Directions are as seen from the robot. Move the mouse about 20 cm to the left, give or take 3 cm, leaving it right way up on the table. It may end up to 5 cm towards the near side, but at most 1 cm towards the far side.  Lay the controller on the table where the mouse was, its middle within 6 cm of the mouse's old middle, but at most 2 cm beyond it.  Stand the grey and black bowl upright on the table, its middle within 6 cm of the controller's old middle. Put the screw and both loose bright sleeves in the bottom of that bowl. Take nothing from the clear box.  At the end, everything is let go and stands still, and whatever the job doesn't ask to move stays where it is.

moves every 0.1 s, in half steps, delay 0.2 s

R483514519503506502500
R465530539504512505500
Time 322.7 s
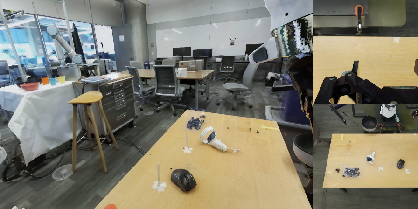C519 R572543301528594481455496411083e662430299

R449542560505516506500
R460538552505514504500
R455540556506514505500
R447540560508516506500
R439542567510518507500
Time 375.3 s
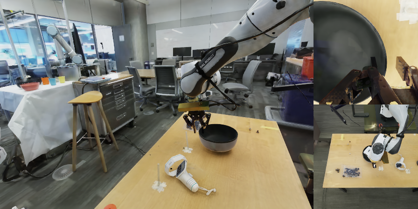C519 R549598423515599494409516537034e601475342

R566442515496446502500
R577468514496444502506
R578482517498442506506
R576488516497442508505
R570488513497440508500
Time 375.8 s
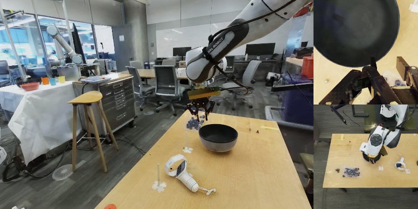C519 R556586429514599500401514507037e607466341

R567484511497440508500
R564480511496440509500
R564478511496440509500
R565478514496440509500
R565480517496440509500
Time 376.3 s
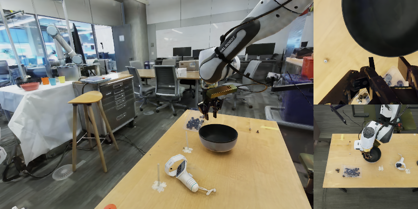C519 R569586435510599503405511472040e614461344

R565482517497442508500
R567488521497442508500
R567494524497440508500
R573504530495440506500
R575512537495442506500
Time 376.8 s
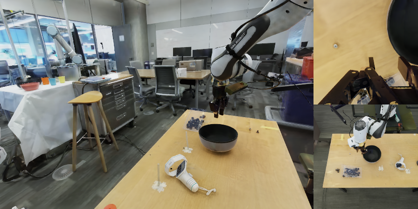C519 R581586440505600503421505440040e622457348

R554508529496458505500
R547522534498466506500
R541536539499470504500
R545552547499470504500
R534546541499478504500
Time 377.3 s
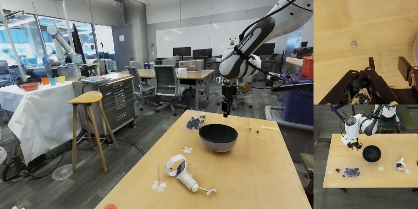C519 R593588445502600500439501421040e628457353

R528554549500484503500
R520556550500490503500
R514558551500494503500
R508550546500496503500
R502546540
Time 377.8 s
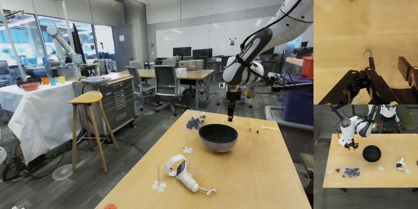C519 R602599450502600499450501413040e630463360

R497540533501496506500
R494534528501498506500
R493530525501498506500
R492524524
R490518523501498506500
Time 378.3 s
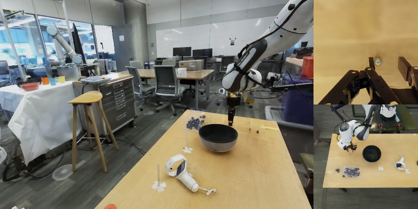C519 R605607454503600499451501413040e630469365

R490518520501498506500
R491518518501498506500
R492520517
R492516517
R492510517
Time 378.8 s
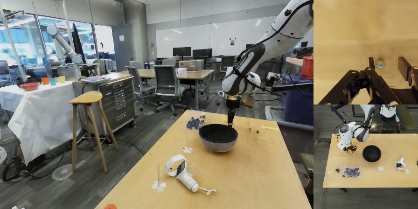C519 R605611454503600499451501413040e629472366

R491504518
R491500518
R492500517
R495500514
R497502508
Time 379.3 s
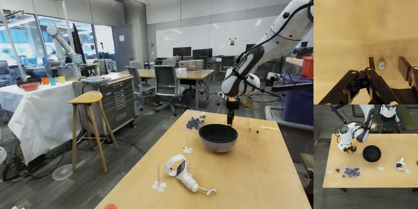C519 R604612455502600499451501413040e629473367

R498502503
hold
hold
hold
hold
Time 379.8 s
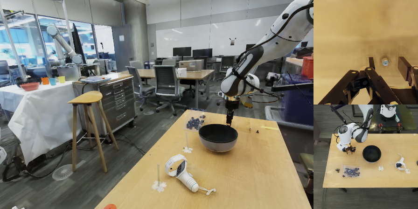C519 R604613457500600500452500412040e630474368

hold
R498506499
R498510499
R498512499
R497512500
R499510502
R498506503
R498504503502502501495
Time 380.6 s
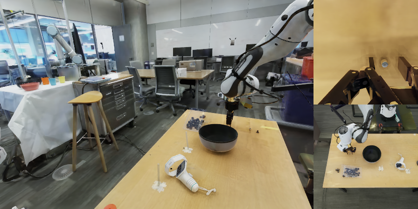C519 R603614456500600499452499412040e630475369

R498502503502502501495
R499502502502502501461
R500502503503500500465
R500502503501500498467
R500502500500500500477
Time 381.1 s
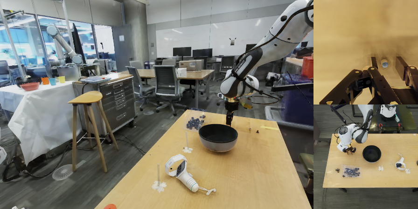C519 R603614456500600499452499413032e630475369

R500500500500500500487
R500500500500500500490
R500500500500500500490
R500500500500500500490
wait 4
R500482500
R500464500
R494426491
R489394479
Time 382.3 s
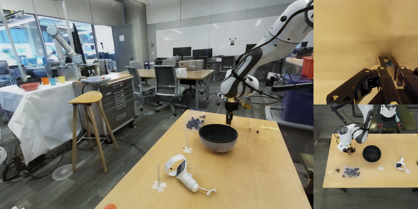C519 R603614457500600500452500413009e630475368

R474372448
R465364418
R454376389495502494490
R452390372495502494490
R457418372496502492490
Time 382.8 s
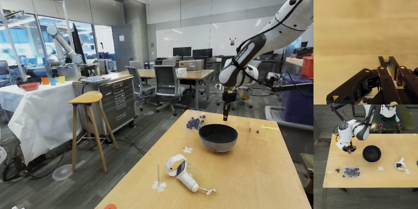C519 R596599456497600502452500412009e630466363

R467440379496502492490
R478456390496504492490
R479472399496504492490
R479480403498504493490
R478486410499504494490
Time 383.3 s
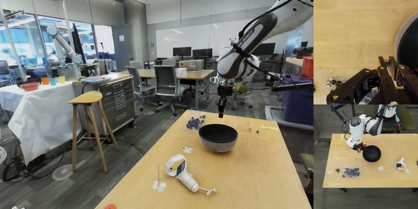C519 R582587438497600500453499412009e629455351

R488486430500502493490
R491488440502502494490
R494488448
R496488452
R498488456
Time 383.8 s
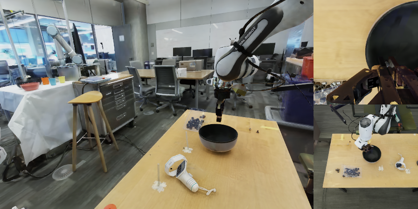C519 R574587426499600499453498412009e627452345

R500488460
R503486467
R504486468
R505486471
R505488471
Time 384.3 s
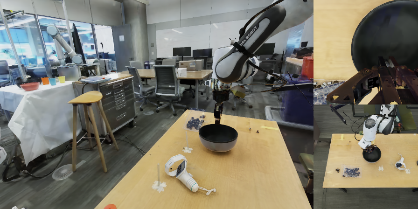C519 R571587420499600499453499412009e626451343

R505488471
R509488474
R513486480
R515486484
R517486485
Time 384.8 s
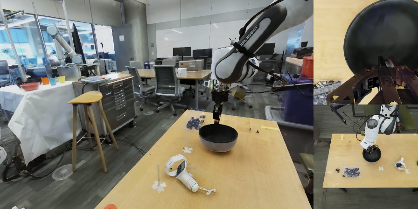C519 R569587418499600499453499412009e625451342

R517486485
R517486485
R513486487
R510488490
R506494495
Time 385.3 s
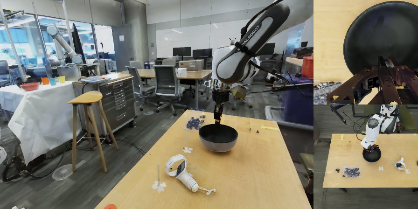C519 R570587417500600500452500412009e626450342

R503498500
R502502504
R501504506
R499504504
R499504504
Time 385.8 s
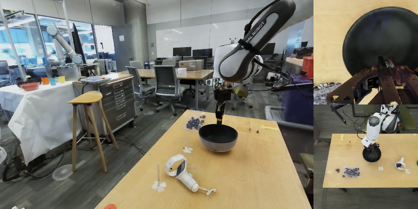C519 R571585415500600500452500412009e627448340

R498504503
R498504503
R498504503
R498504503
R498504503
R490534503
R486562502
R482572501
R477586500
R472584501
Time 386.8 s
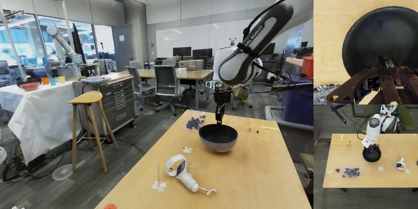C519 R571587416501600501452501412009e626449341

R469576501
R470564503
R470552503496504505490
R473542502496504505490
R475532503496504505490
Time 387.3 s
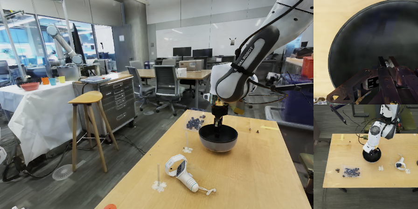C519 R570602415502600501453502412009e619457346

R478526503496504505490
R479522501496504505490
R480522500496504505490
R481516498496504505490
R481514498496506505490
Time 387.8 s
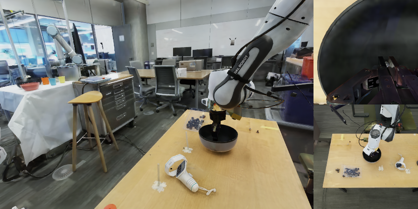C519 R568609415503600501453503412009e617461348

R483512499496506505490
R483510499496504505490
R484510498496504505490
R484508498495504506490
R484508498495504506490
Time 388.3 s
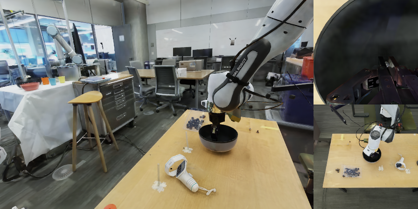C519 R568611415503600502453503412009e616463349

R486506499496504505490
R486504499496504505490
R487504497496504505514
R487504497496504505514
R488502499496502505514
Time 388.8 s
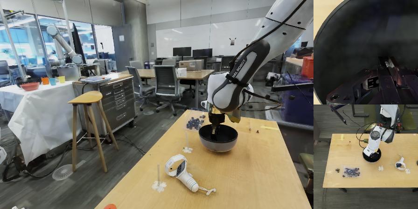C519 R567612415502600501453502412009e615464349

R494502501498500503507
hold
hold
hold
hold
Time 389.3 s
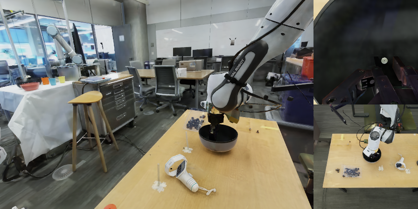C519 R566612415500600500451500413024e615464350

hold
hold
hold
hold
hold
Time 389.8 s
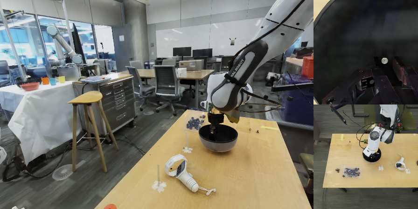C519 R566612415500600500452500412024e616463350

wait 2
R501456498
R501412498
R504368501
R514336498498502496500
R552342514494500488500
R585360530490500480500
R604410542489500474500
R607452551489500474500
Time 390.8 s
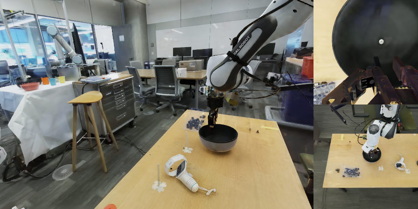C519 R564594418499600499451499413024e621455345

R601484555491498473500
R574500541493498477500
R569506545493498477516
R571506549491498476516
R581504559492498474514
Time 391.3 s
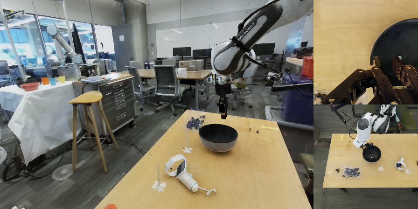C519 R582582426511599491451498413025e627452346

R568502552494498478500
R573508553494498478500
R578512552494498478500
R586516556493498477500
R572512547496498479500
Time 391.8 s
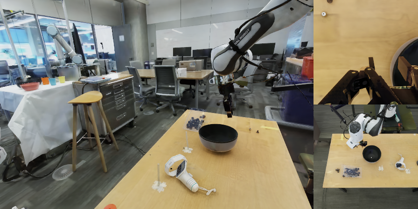C519 R594584433521597485451497413040e626457352

R573520546496498482500
R576526543496498482500
R584532544496498482500
R572524537498500483500
R572530535498500483500
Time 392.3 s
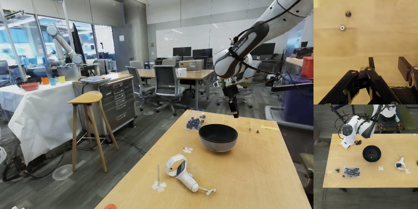C519 R606588440527594482451497413040e626463357

R574536531499498484500
R580544531498498486500
R565534527500498487500
R565540530501498488500
R563540530503498490500
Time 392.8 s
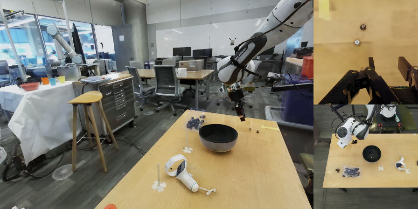C519 R618596444532592478451497413040e627468362

R561542532504496491500
R554534529504496491500
R543530526504496491500
R534526521506498492500
R527524521506498492500
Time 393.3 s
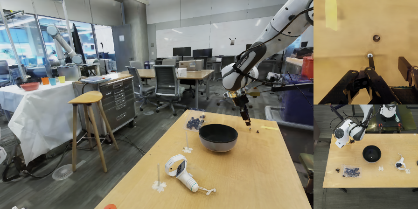C519 R627604446534591477450496413040e628473366

R524520518505496494500
R524518518505496494500
R522512517505498494500
R521512516505498494500
R518514516505498494500
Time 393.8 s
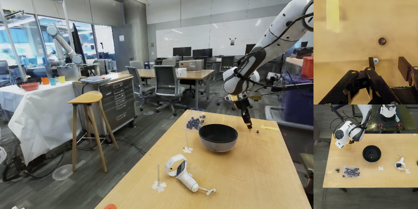C519 R630609446534591477451496413040e628476368

R518516516505498494500
R516512515505498494500
R513506515505498494500
R513500515505498494500
R512498517505498494500
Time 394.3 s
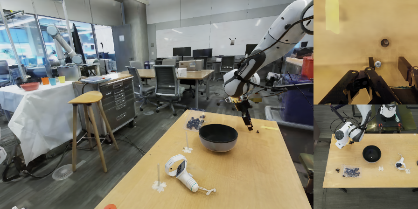C519 R631612446534591477451496413040e628477369

R512496517505498494500
R513496515505498494500
R513498513505498494500
R508500509
R505500504
